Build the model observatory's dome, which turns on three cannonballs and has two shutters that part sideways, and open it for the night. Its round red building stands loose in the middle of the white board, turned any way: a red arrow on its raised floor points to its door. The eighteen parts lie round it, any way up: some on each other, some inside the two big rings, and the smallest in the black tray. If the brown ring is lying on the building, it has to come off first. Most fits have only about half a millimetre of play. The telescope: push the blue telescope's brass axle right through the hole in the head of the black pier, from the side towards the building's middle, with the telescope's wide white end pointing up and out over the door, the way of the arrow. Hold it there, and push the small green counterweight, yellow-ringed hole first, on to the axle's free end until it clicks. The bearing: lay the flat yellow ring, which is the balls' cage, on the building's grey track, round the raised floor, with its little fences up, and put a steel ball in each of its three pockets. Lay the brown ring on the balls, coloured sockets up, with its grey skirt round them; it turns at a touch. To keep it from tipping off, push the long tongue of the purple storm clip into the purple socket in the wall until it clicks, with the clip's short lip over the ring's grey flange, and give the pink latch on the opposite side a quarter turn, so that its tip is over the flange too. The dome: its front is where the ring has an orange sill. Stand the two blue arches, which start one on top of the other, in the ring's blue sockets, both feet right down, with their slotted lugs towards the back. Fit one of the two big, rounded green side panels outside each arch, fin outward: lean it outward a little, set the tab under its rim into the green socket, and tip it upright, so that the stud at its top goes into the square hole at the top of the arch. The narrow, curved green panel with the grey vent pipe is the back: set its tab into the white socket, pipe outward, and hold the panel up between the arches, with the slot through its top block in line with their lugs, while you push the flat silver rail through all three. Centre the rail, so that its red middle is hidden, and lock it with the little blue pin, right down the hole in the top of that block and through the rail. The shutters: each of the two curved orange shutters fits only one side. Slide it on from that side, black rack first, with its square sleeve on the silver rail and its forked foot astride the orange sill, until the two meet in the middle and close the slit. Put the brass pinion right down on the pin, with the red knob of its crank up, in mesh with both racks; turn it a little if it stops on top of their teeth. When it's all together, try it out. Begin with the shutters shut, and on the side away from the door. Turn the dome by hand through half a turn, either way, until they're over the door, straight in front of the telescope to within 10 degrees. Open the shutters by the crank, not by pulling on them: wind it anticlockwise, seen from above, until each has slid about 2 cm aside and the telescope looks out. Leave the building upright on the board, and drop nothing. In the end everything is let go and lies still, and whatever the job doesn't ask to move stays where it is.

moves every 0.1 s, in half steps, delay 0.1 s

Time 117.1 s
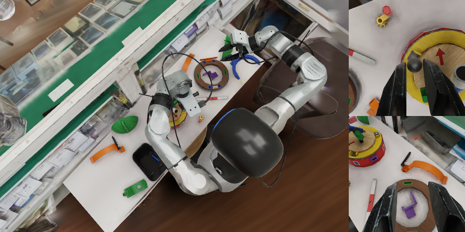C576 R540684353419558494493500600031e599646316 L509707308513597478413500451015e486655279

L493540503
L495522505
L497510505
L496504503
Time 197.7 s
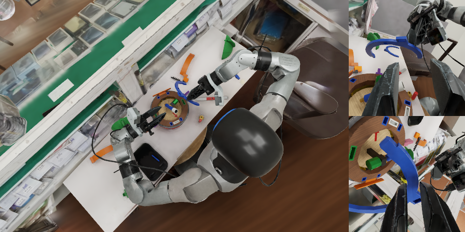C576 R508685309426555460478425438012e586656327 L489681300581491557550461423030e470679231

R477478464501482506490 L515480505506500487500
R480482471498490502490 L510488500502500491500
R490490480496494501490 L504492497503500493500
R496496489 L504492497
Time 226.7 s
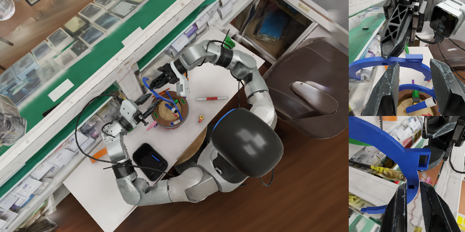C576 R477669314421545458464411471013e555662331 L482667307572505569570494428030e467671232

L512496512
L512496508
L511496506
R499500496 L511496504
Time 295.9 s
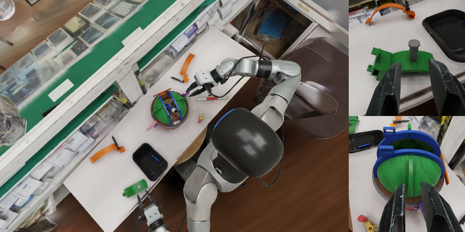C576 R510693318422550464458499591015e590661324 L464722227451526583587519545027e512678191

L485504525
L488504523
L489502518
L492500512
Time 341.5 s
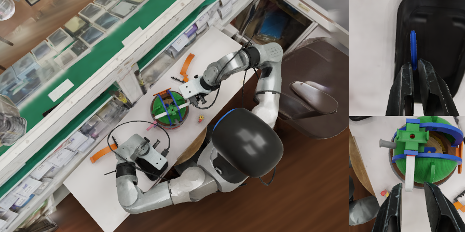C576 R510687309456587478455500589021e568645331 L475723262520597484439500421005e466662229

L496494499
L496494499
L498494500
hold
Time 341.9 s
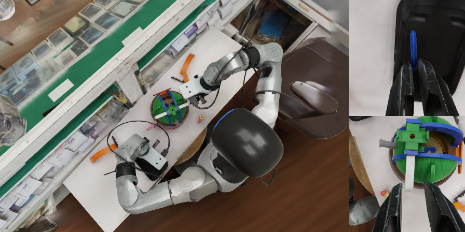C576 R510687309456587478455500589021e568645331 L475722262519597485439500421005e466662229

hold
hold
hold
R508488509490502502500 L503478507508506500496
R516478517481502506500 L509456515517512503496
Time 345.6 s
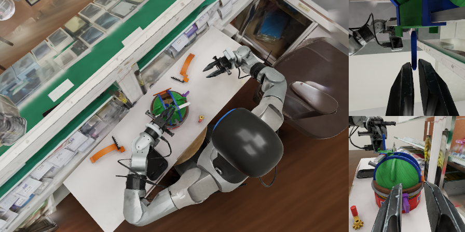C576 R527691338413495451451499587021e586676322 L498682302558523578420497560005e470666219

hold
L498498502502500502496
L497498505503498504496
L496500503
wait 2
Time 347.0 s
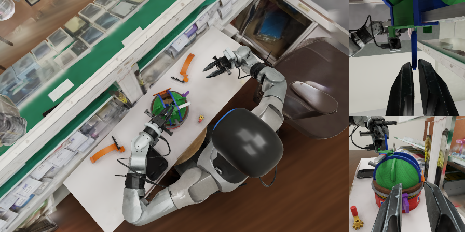C576 R527691338413495451451499587021e586676322 L497682303557524579420495559005e469665220

L502506500
L500506500
hold
L498504500
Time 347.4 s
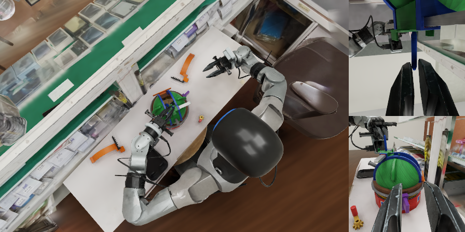C576 R527691338413495451451499587021e586676322 L497683303557524578420495560005e469665220

L498506500
L498508500
L498508498
L498510498
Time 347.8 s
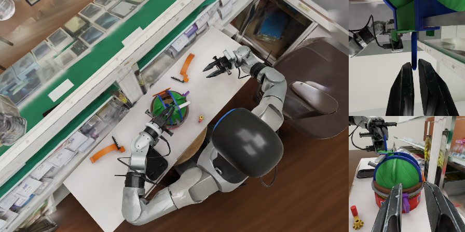C576 R527691338413495451451499587021e586676322 L497683303558524578421495561005e469664221

L498510500
L498504502
hold
hold
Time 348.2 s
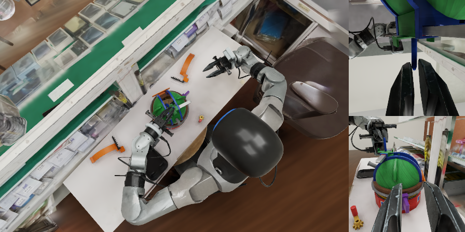C576 R527691338413495451451499587021e586676322 L497684303558524578421496561005e469663221

hold
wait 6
L498498502500490500496
L501498504500482498496
L502502502498486498496
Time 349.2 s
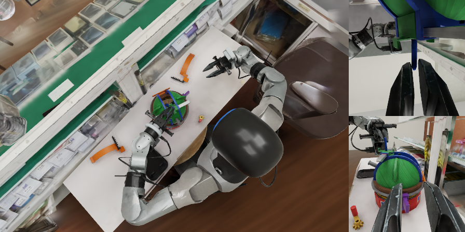C576 R527691338413495451451499587021e586676322 L497684303555524580419495558005e469663220

L502504502497492496496
L500506500
L500506500
L500508498
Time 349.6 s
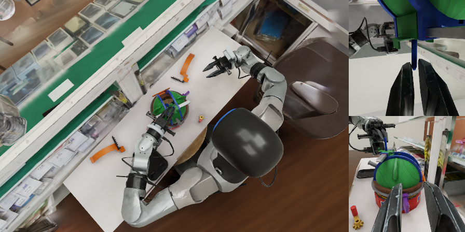C576 R527691338413495451451499587021e586676322 L497684303552525582416495555005e469662220

L498508498
L498514500
L500518500
L502516500
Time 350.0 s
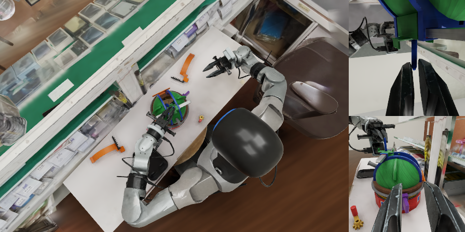C576 R527691338413495451451499587021e586676322 L498684303552524582416496555005e469662220

L500518498
L498520498
L498518498
L500510498
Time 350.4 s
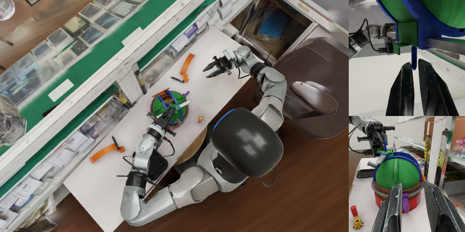C576 R527691338413495451451499587021e586676322 L498686303553524582417496555005e469661221

L500510498
L500508498
L500504498
hold
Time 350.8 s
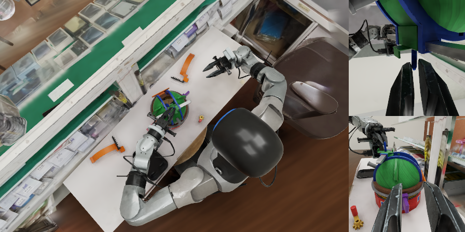C576 R527691338413495451451499587021e586676322 L498687303552524582416497554005e469660221

hold
hold
hold
L500502500500500500514
L498500500500500502509
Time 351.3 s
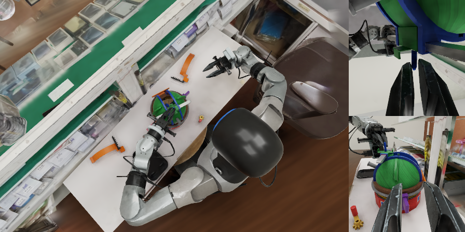C576 R527691338413495451451499587021e586676322 L498687303552524582416497554006e469660221

L500500500500500500505
L504498499
L498496490
L493494483
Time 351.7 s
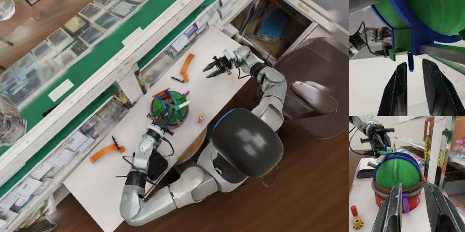C576 R527691338413495451451499587021e586676322 L496688303550525583415496553014e469660221

L495496485
L495494487
L495494487
L493494487
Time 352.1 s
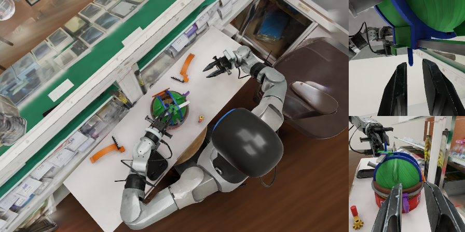C576 R527691338413495451451499587021e586676322 L495687301550525583415495553014e470658219

L494494489
L494494489
L492494489
L492494489
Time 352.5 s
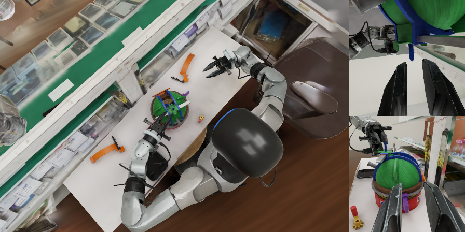C576 R527691338413495451451499587021e586676322 L494686298551525582416495554014e470657217

L495496493
L497498496
hold
hold
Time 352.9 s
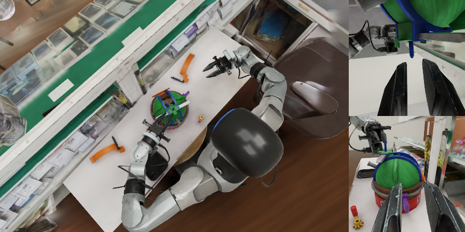C576 R527691338413495451451499587021e586676322 L493686297551525582416495554014e471656216

hold
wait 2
L481500487495492493528
L466502474487486486528
L451508467475472474515
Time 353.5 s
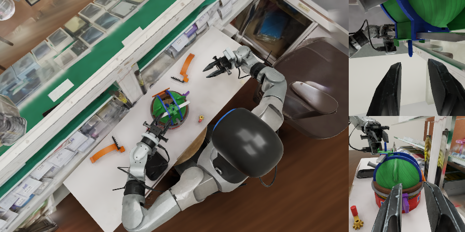C576 R527691338413495451451499587021e586676322 L491686296549526583414498551032e472654215

L447514467467464464500
L445520470460458459500
L448524471457458457500
L448524473456458460500
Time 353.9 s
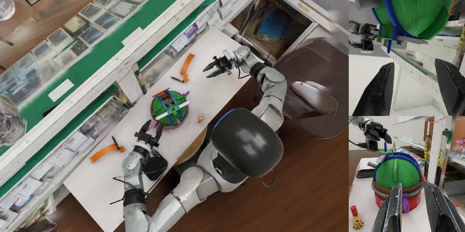C576 R527691338413495451451499587021e586676322 L481688290536535587407523529041e476649211

L445522478456456464500
L443524478455454466500
L444524476455452466500
L444524474453452468500
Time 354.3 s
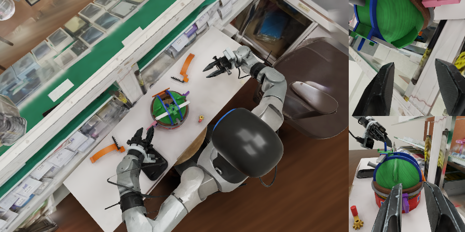C576 R527691338413495451451499587021e586676322 L472692286522551583412547495041e477647210

L444524476454452470500
L449524477454452472500
L448522475456450472500
L449522477456448474500
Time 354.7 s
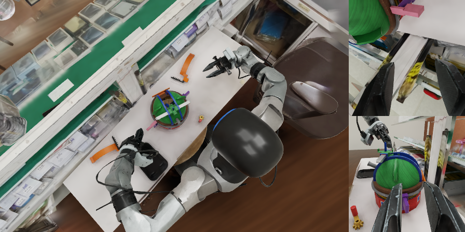C576 R527691338413495451451499587021e586676322 L462697282509571570427553456041e475648212

L449520477457446476500
L449520479459446477500
L451522477459444477500
L451524477461442479500
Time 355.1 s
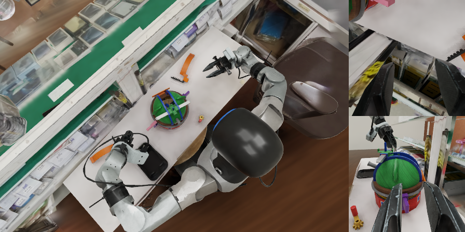C576 R527691338413495451451499587021e586676322 L453701279499587550454544423041e471651217

L449524479462440481500
L449524479464438482500e484530534
L451524479466438484500e485530538
L450520483471436487500
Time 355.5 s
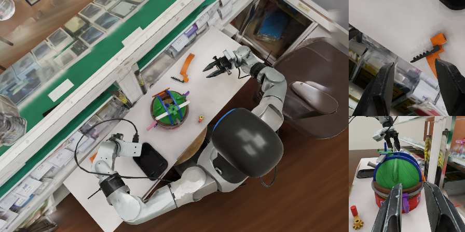C576 R527691338413495451451499587021e586676322 L444707275495596526489525404041e468656224

L446516486473434489500
L452522485477438488500
L458524482480442490500
L466524484484452491500
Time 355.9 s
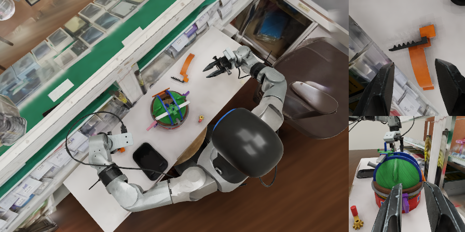C576 R527691338413495451451499587021e586676322 L436711272496600509526509404041e466660231

L469522488488460492500
L478522492493472495500
L483520495495482497500
L489510498496492501500
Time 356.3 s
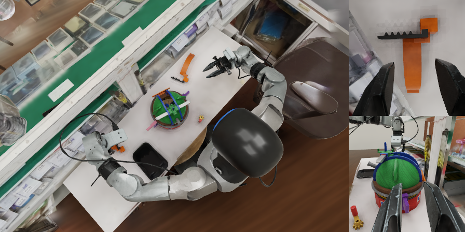C576 R527691338413495451451499587021e586676322 L432716270500600501548501412041e465663237

L493504497
L496498499
L496496501
L496496499
L496496499
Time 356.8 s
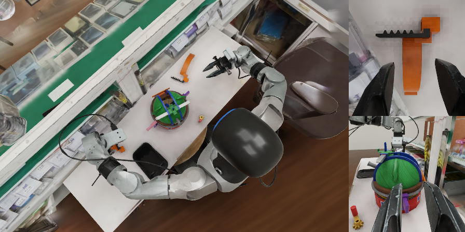C576 R527691338413495451451499587021e586676322 L432718270501600500550500414041e465664239

L498496500
L498496502
hold
hold
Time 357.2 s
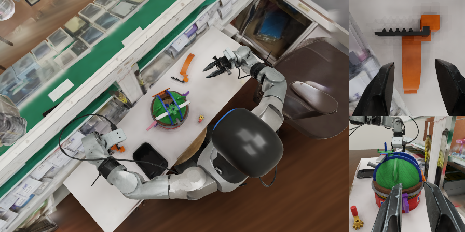C576 R527691338413495451451499587021e586676322 L431717270500600500550500413041e465664239

hold
L498514502502498500500
L499524504
L499530504
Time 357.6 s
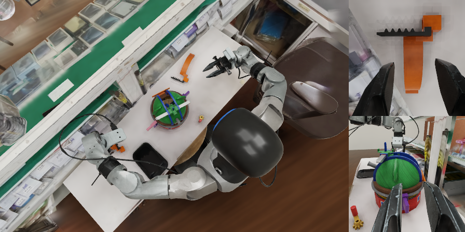C576 R527691338413495451451499587021e586676322 L431718271500600501550501413041e465664239

L502528498
L501526496
L501522496
L502516498
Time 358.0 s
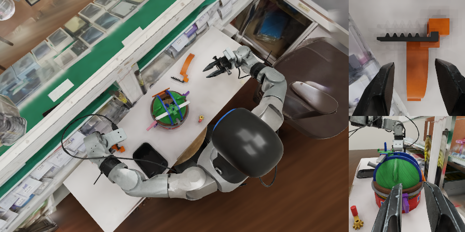C576 R527691338413495451451499587021e586676322 L431722271499600501551502414041e466666241

L503516495
L503518495
L504520497
L504520497
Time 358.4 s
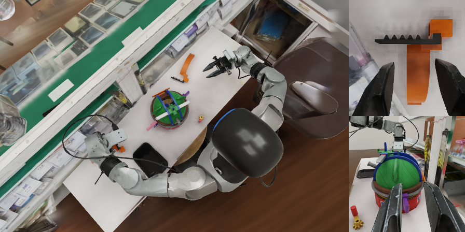C576 R527691338413495451451499587021e586676322 L431724271499600502551502414041e466666241

L503516495
L503510495
L503508495
L503508495
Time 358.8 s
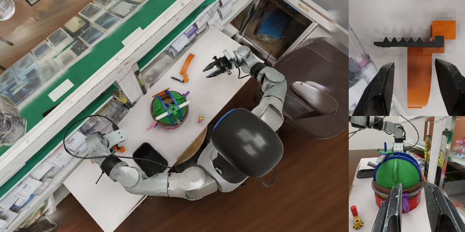C576 R527691338413495451451499587021e586676322 L431725271499600502551502414041e466667242

L503508495
L504506497
L504504497
L502504498
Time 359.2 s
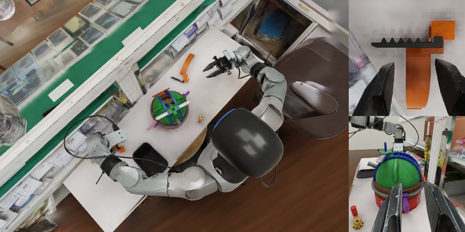C576 R527691338413495451451499587021e586676322 L431725271500600501550501414041e466667242

hold
hold
hold
L500500502500500500460
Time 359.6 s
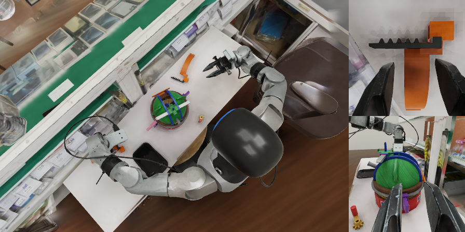C576 R527691338413495451451499587021e586676322 L431726271500600501551501414041e466668242

L500500500500500500460
L500500500500500500475
L500500500500500500476
L500500500500500500476
L500500500500500500476
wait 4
L500484500
L500470500
